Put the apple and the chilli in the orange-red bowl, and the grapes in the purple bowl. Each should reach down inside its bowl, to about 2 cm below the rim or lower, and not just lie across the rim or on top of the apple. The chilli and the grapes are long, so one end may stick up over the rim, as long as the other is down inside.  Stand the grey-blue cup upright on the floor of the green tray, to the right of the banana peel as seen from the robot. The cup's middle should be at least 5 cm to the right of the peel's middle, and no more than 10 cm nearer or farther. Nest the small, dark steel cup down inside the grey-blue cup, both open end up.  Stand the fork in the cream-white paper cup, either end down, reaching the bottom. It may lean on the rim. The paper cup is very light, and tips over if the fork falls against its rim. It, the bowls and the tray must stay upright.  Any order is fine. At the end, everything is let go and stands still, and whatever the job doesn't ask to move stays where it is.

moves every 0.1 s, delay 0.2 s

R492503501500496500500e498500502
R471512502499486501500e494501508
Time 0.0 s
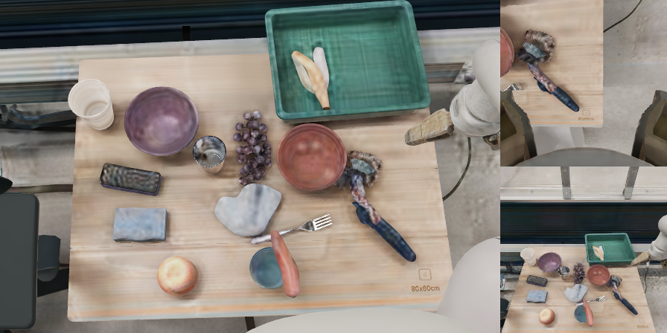C572 R593783354492599488400492503152e584679276

R440523503498473502500e487503516
R411532502498460502500e480504523
R388535495498449503500e473505527
R371535484499440504500e467505530
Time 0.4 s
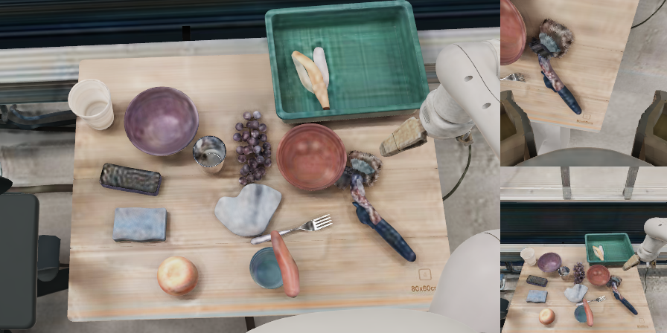C572 R578790354495599484404491475152e580680280

R363532472500434505500e462505530
R361527458500430506500e457505530
R366521447502428507500e454505527
R377515437503428508500e453503522
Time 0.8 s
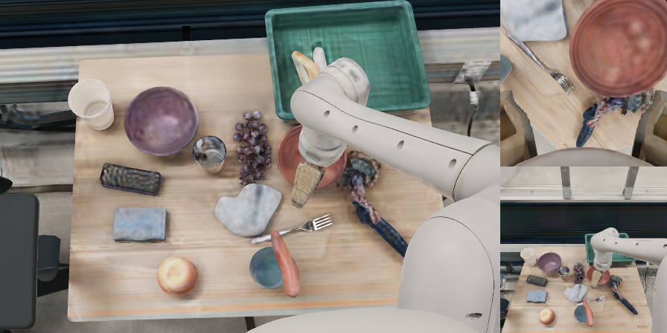C572 R527805343505598483461487409152e567682291

R392508431504432508500e454502517
R410503432504440507500e458501513
R430500439504450507500e464501509
R450499452503462506500e473500505
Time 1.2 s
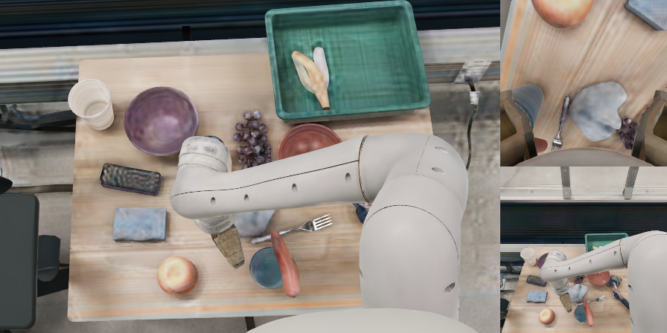C572 R481811316506600495558493419152e549683299

R473498470502478503500e484500503
R489499488501491501500e493500501
R498499498
hold
